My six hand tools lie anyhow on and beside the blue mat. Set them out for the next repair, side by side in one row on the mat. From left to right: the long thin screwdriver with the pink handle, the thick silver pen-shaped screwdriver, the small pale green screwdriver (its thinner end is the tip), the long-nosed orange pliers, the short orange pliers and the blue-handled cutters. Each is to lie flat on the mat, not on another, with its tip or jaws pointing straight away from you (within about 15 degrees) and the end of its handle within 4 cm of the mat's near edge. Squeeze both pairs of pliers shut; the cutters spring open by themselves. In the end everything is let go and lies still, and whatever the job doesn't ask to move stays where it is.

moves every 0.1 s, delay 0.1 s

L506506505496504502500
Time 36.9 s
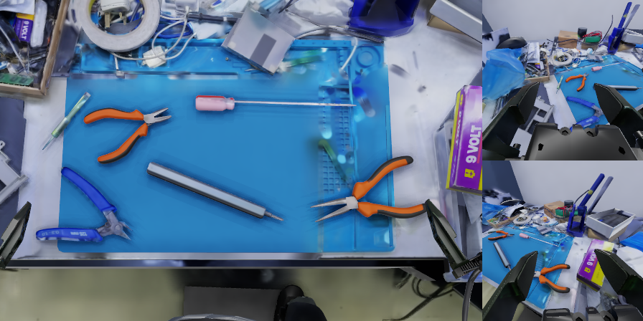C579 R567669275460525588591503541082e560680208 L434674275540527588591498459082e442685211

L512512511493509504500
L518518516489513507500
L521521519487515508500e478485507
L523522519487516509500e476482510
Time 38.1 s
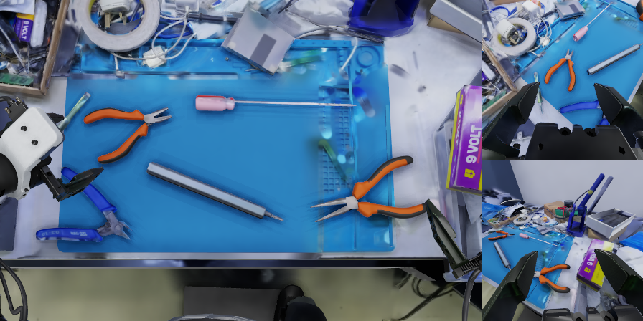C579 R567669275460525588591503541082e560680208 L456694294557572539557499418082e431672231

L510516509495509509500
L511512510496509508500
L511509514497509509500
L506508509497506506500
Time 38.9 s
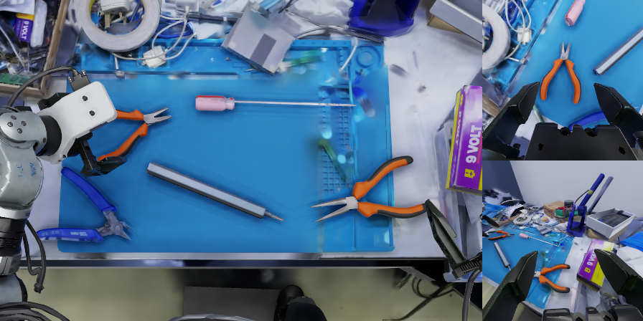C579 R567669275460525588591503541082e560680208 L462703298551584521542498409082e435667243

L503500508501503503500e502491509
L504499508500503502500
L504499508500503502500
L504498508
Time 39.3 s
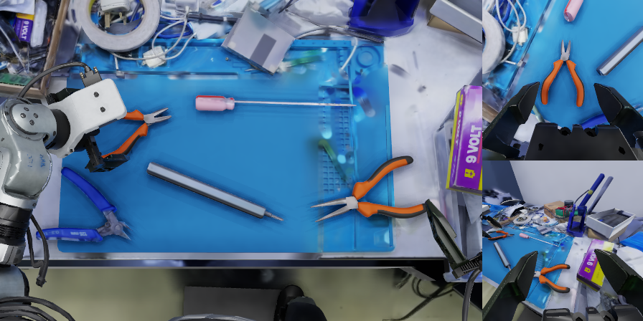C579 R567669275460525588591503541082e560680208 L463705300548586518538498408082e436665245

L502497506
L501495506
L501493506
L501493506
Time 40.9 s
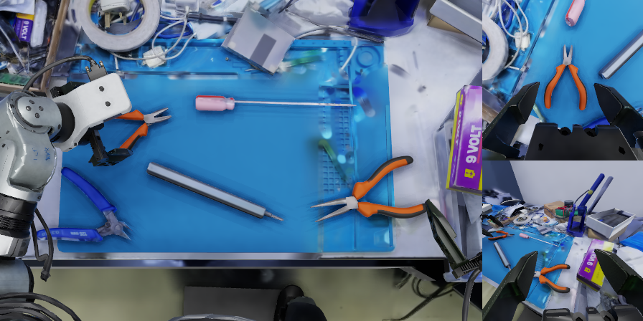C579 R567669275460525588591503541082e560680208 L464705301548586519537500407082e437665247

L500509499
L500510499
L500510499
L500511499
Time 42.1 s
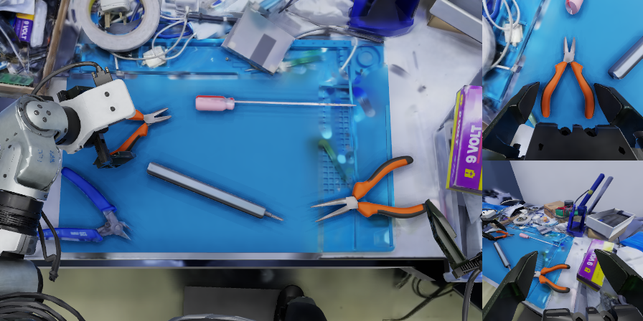C579 R567669275460525588591503541082e560680208 L464711301548586518535500406082e438667247

L500503498
L500503498
L500503498
L500503498
hold
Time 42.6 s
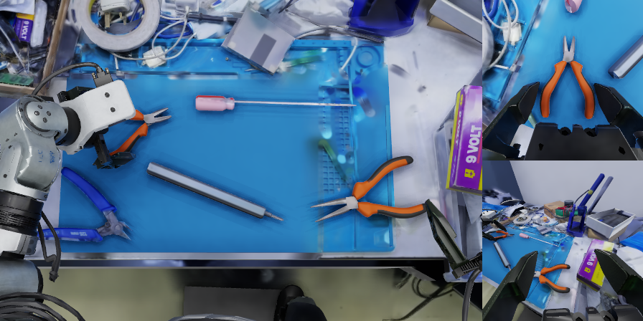C579 R567669275460525588591503541082e560680208 L464712301548586517535499406082e438667247

hold
hold
L500501500500500500460
L500501500500500500460
L500500499500500500460
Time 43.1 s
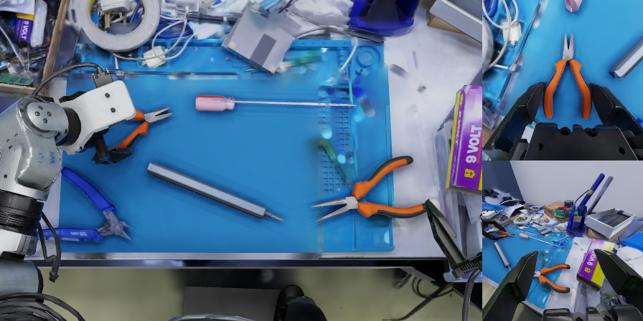C579 R567669275460525588591503541082e560680208 L464712301548586518535500406053e439667247

L500500499499500500460
L500500499499500500460
L500500500500500500460
L500488500
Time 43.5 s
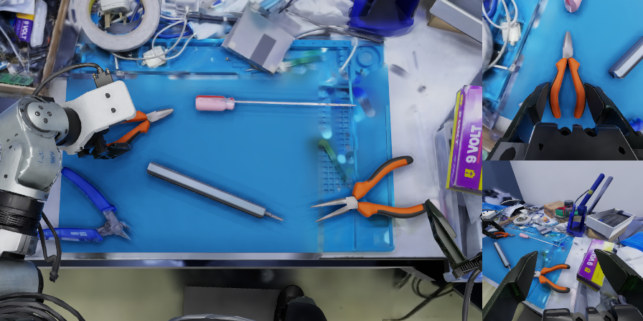C579 R567669275460525588591503541082e560680208 L464712301548586518535500406053e438667247

L500476500
L501478501
L502486503
L502493503
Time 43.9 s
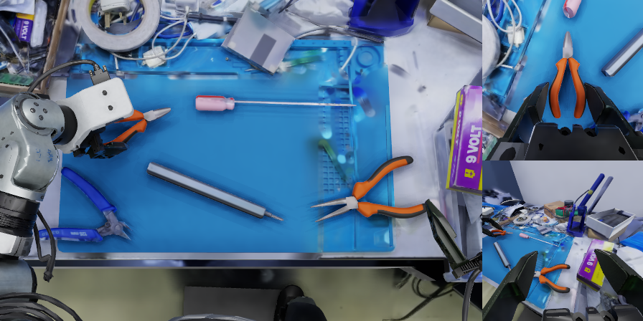C579 R567669275460525588591503541082e560680208 L463708300547587516535499406053e437666247

L501494504
L501494504
L501494504
L501495503
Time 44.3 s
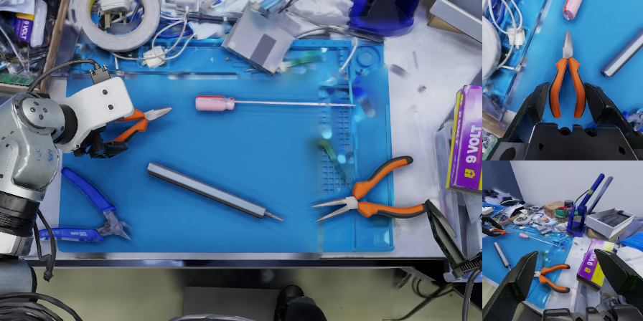C579 R567669275460525588591503541082e560680208 L464707301547587517535499406053e437665247

L500497502
L500498501
hold
hold
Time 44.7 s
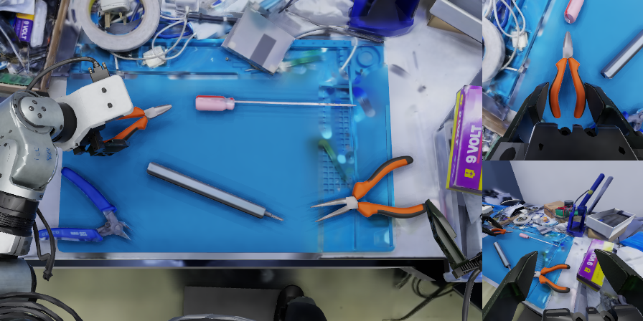C579 R567669275460525588591503541082e560680208 L464706301547586518535500406053e438665247

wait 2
L508498499
L516497498
L528496497
L535496496
L539499495
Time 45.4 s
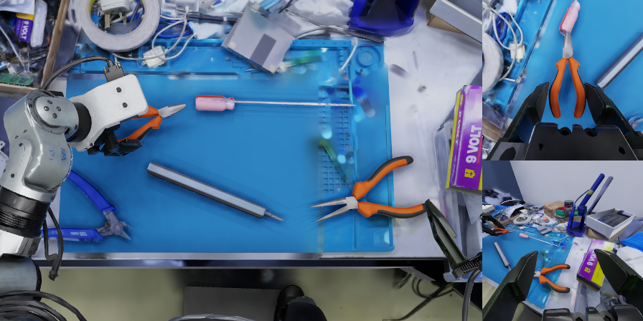C579 R567669275460525588591503541082e560680208 L472704301549585518535500406053e440666249

L539502495
L535503495
L534504496
L535506496
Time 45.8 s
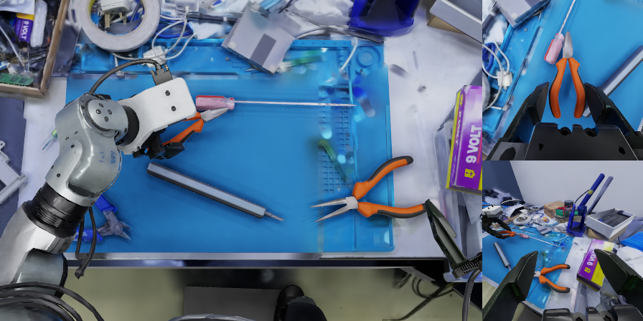C579 R567669275460525588591503541082e560680208 L486704299549585517535499406053e447668252

L536507496499500502490
L535508497
L535508497
L534509496
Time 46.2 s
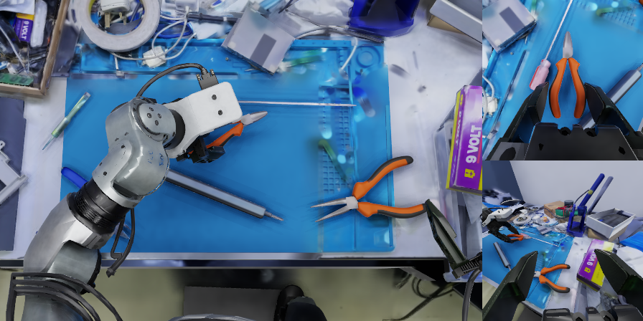C579 R567669275460525588591503541082e560680208 L501705298549586516534498406053e456669254

L533508497
L530508498
L526507498
L515505499
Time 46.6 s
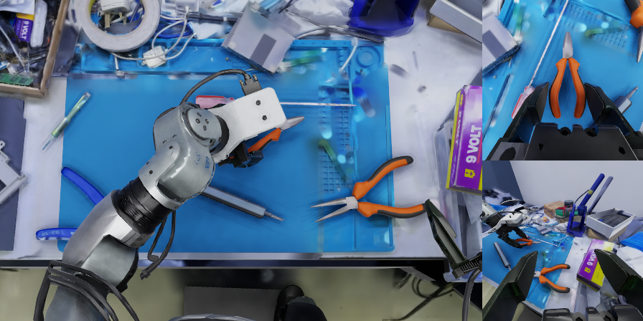C579 R567669275460525588591503541082e560680208 L512707297549586516535498406053e465670255

L513504499
L513503499501501501490
L515503498
L514502499
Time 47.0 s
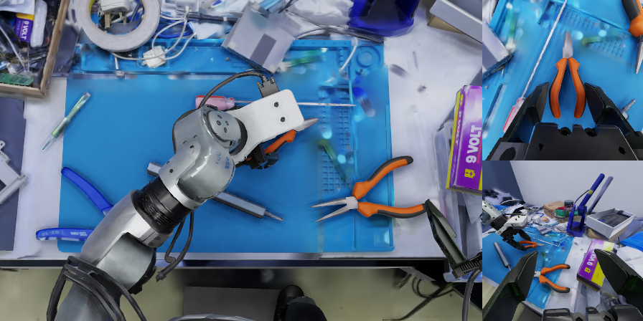C579 R567669275460525588591503541082e560680208 L516708297548586516535498406053e470669255

L509502499
L505504499
L503506500
L502508499
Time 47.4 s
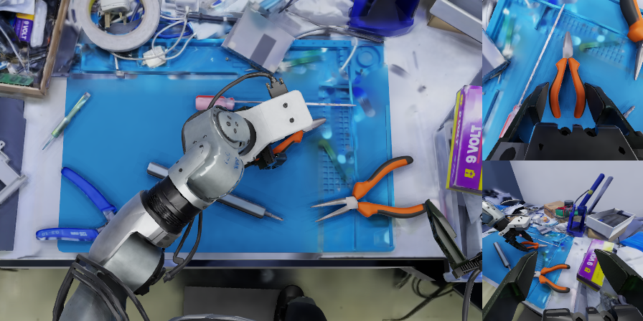C579 R567669275460525588591503541082e560680208 L518709297548586517535499406053e471669255

L502509498
L502508498
L503506498
L503504498
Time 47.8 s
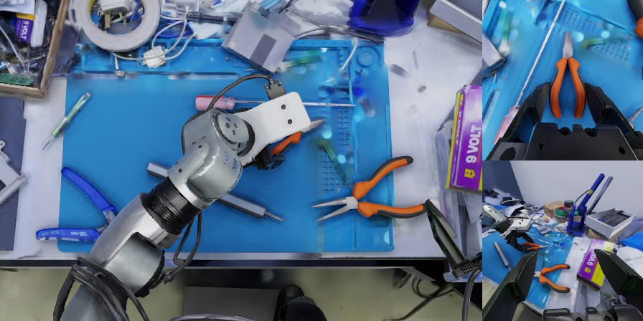C579 R567669275460525588591503541082e560680208 L518711297548586517535499406053e471670255

L503502498
L503502498
L503502498
L503501498
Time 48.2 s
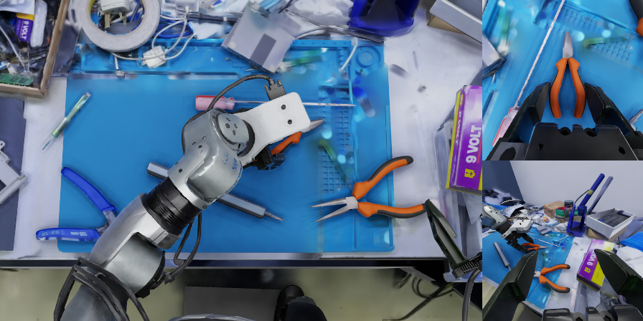C579 R567669275460525588591503541082e560680208 L518712297548586517535499406053e472670255

L502501498
L501501498
hold
hold
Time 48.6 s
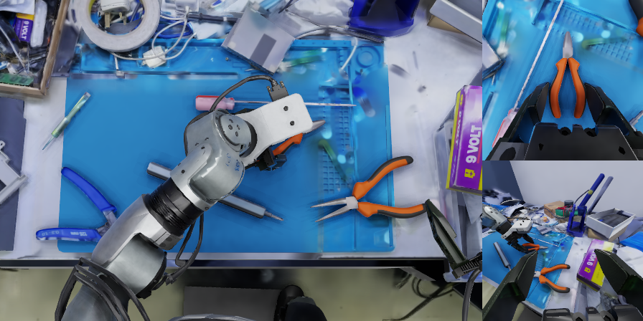C579 R567669275460525588591503541082e560680208 L518712297548586517534500406053e472670255

hold
hold
L500501499500500500514
L500501500500500500513
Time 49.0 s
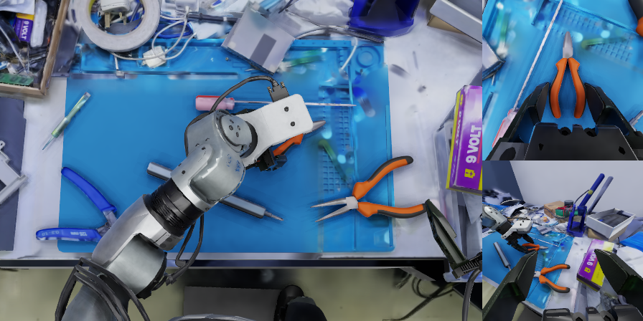C579 R567669275460525588591503541082e560680208 L518712297548586517534500406054e472670254

L500501500500500500511
hold
hold
hold
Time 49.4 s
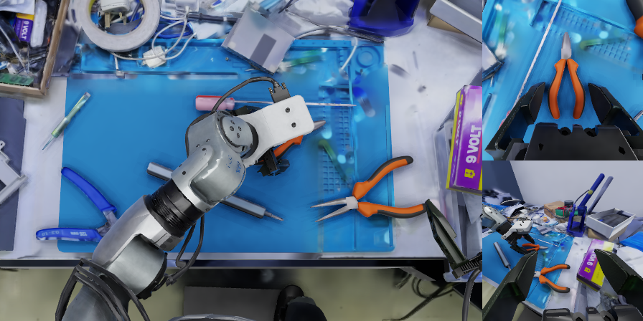C579 R567669275460525588591503541082e560680208 L519712297548586517534500406064e472670255

L498491501500502500500
L498481501501504500500
L498476501504512498500
L499477499506518497500
L496484496506522496500
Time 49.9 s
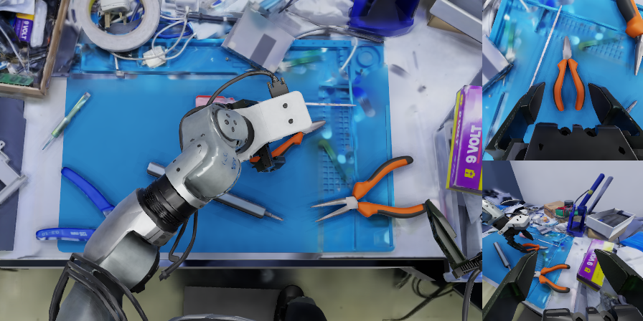C579 R567669275460525588591503541082e560680208 L516706298549586515525503403064e468668256

L496488492505524496500
L491493487503525495500
L488496483501525495500
L482495478498524493500
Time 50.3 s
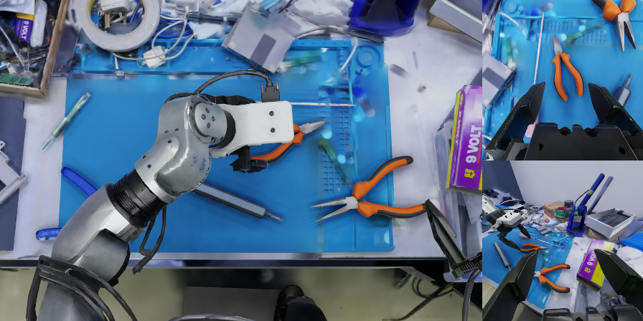C579 R567669275460525588591503541082e560680208 L512705294555583503498505400064e460668256

L478494475497524492500
L476493475496520491500
L479493479497516491500
L483493484497511492500
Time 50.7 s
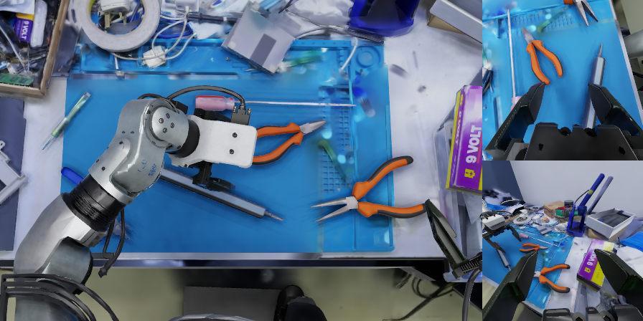C579 R567669275460525588591503541082e560680208 L503705286559579485475501403064e450668253

L487494488498509493500
L492494493499505495500e487493498
L493496495499503495500e488492499
L493498494498502496500
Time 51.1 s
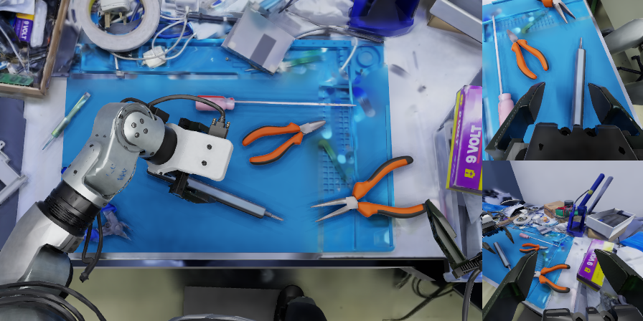C579 R567669275460525588591503541082e560680208 L498704282561576479468500405064e446668251

L495499494498503495500
L494500496499502496500
L494499497499501497500
L494498498499501497500
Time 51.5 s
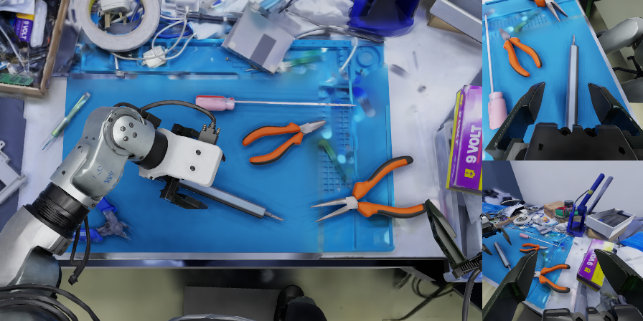C579 R567669275460525588591503541082e560680208 L496706280563574476465499406064e443667250

L495497498499501497500e492493499
L495498498499501496500e492492500
L497498499
L501498500
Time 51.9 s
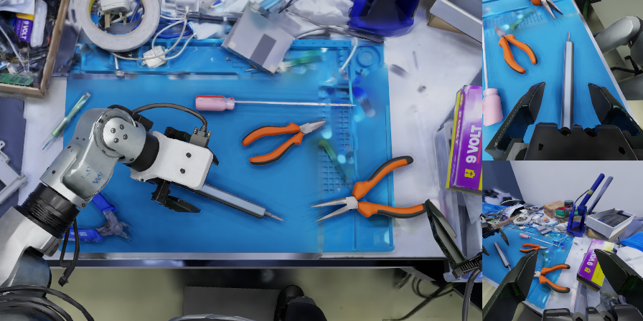C579 R567669275460525588591503541082e560680208 L494706278564572473463498407064e441666250

L500496502
L500496502
L501495502
L500496502
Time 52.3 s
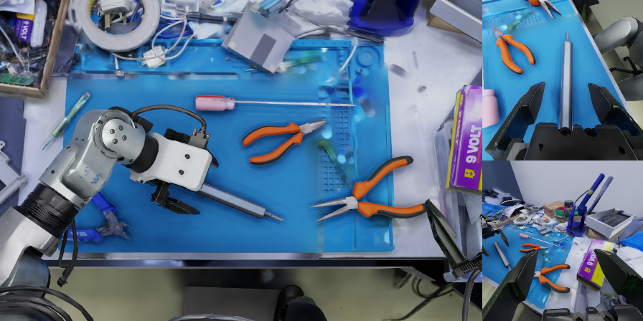C579 R567669275460525588591503541082e560680208 L494706278565571473463498407064e441666250

L500496502
L500497502
L500498501
hold
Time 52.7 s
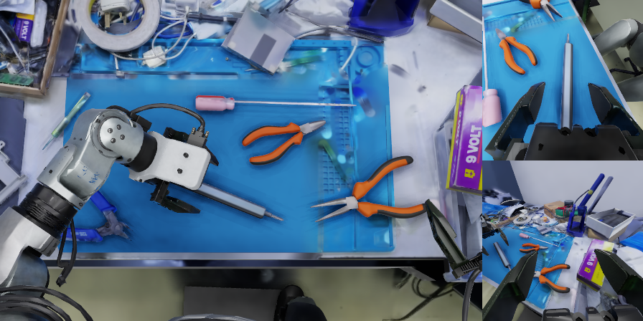C579 R567669275460525588591503541082e560680208 L494705279565571473463499407064e441666250

hold
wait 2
L500503500500499500474
L500505499500499500474
L500508499500500501485
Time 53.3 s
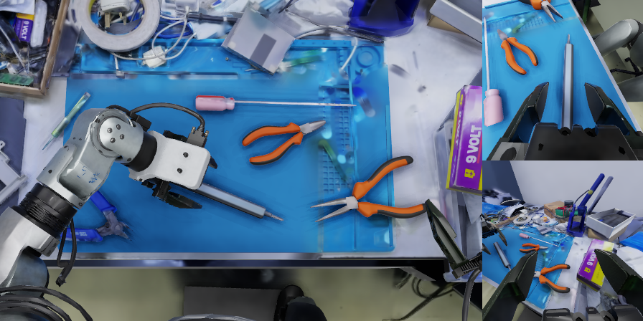C579 R567669275460525588591503541082e560680208 L494705279566571474464500407041e441666250

L500509498
L500511498
L500510498
L500511497
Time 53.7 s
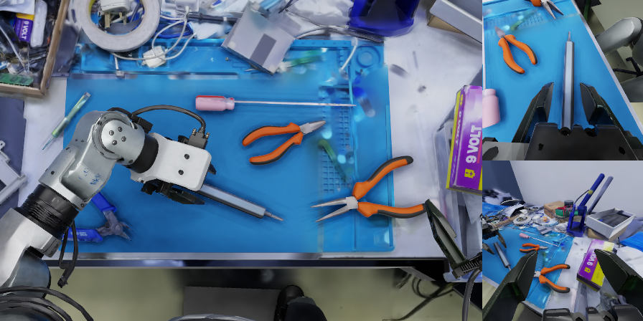C579 R567669275460525588591503541082e560680208 L495707279566571474464500407039e441666250

L499511497e499499500
L499511497e499498501
L500509497
L500507497
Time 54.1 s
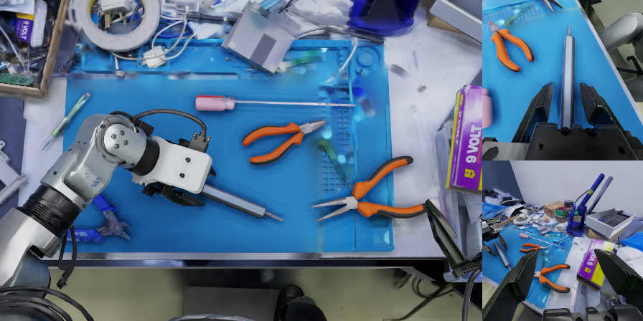C579 R567669275460525588591503541082e560680208 L494710278565571474464500407039e441666250

L500504498
L501503498
L500503498
L500502498
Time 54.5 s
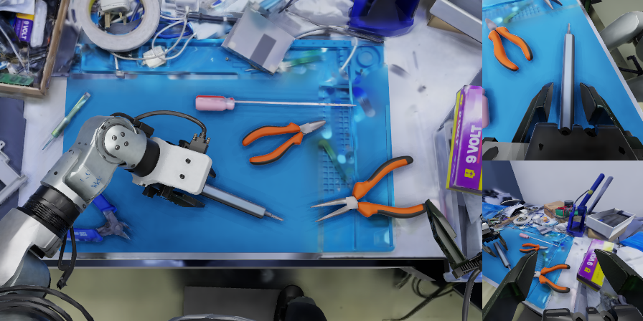C579 R567669275460525588591503541082e560680208 L494711278565571475464500407039e442666250

L500502498
L500502498
hold
hold
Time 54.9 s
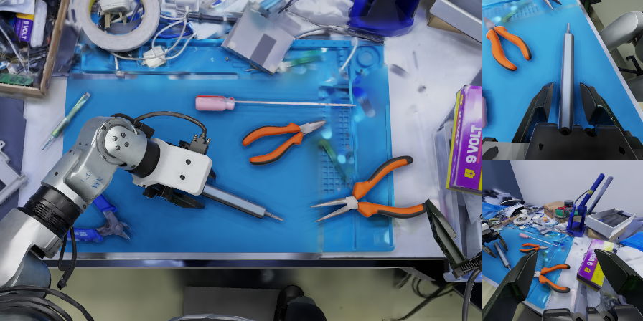C579 R567669275460525588591503541082e560680208 L494711278565571474463499407039e442667250

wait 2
L501500500500500500461
L500500500500500500461
L500500500500500500476
L500500500500500500483
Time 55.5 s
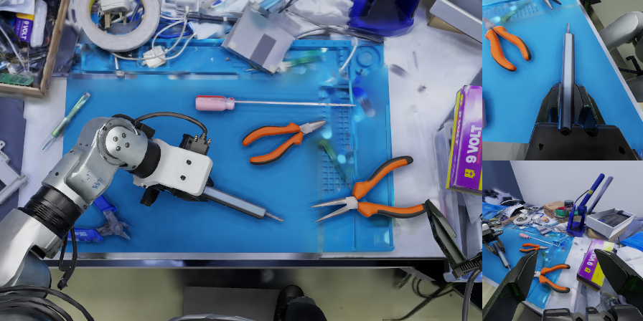C579 R567669275460525588591503541082e560680208 L495711278565571474463499407018e441666250

L500500500500500500483
L500500500500500500483
L500488500
L500476500
L501478501
L502487501
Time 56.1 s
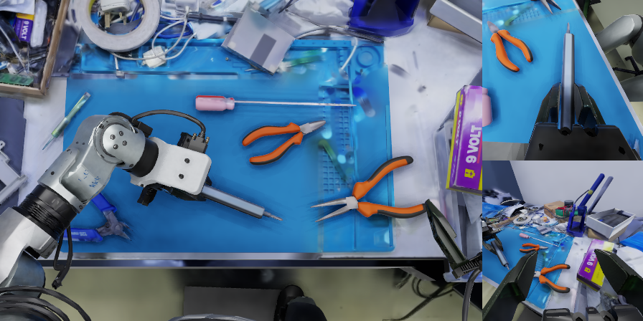C579 R567669275460525588591503541082e560680208 L494706278565572474464499407018e440665250

L501495501
L501496501
L501497502
L501497502
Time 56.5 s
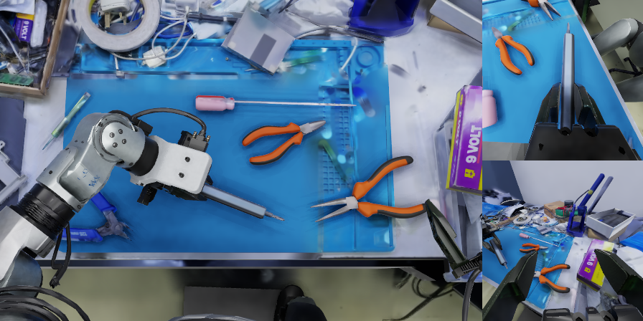C579 R567669275460525588591503541082e560680208 L494706278565571474463499407018e440664250

L500498502
hold
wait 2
L498499501498492500490
L495499501495484501490
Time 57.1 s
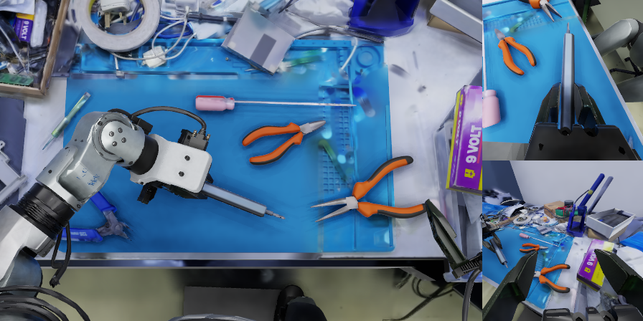C579 R567669275460525588591503541082e560680208 L494705278566571475466499406018e439664249

L494499501493479502490
L495499500492478501490
L495499501493478501490
L495499501493478500490
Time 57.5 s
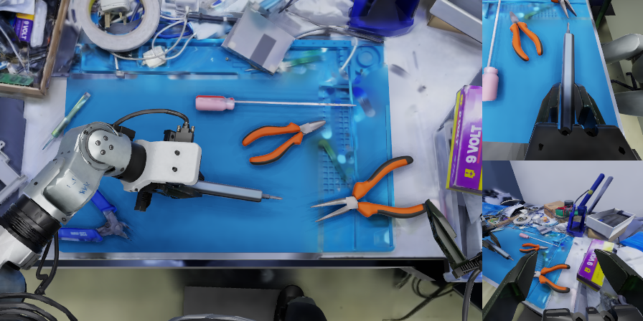C579 R567669275460525588591503541082e560680208 L492705279569571487492490401018e435664246

L495499501494478500490
L494500501494478499490
L493499501494477499490
L493499502495477499490
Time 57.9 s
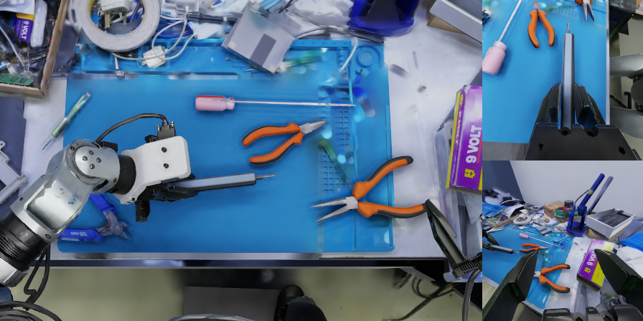C579 R567669275460525588591503541082e560680208 L489705280571570502519484403018e432664241

L493498502496477499490
L493498502497478499490
L492498502498477499490e499514483
L492498503499477500490e502517483
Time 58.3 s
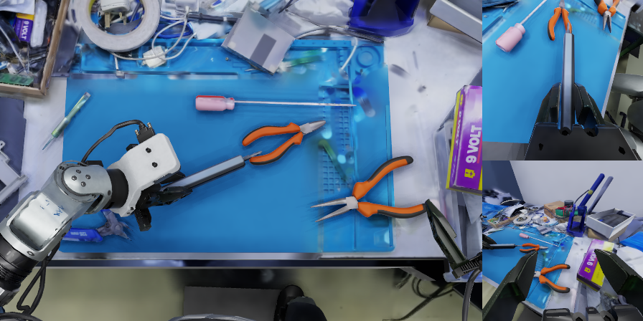C579 R567669275460525588591503541082e560680208 L487705280569570519545479413018e430667236

L491497504500477500490
L490497504501477501490
L491499502501477501490
L491499502502477502490
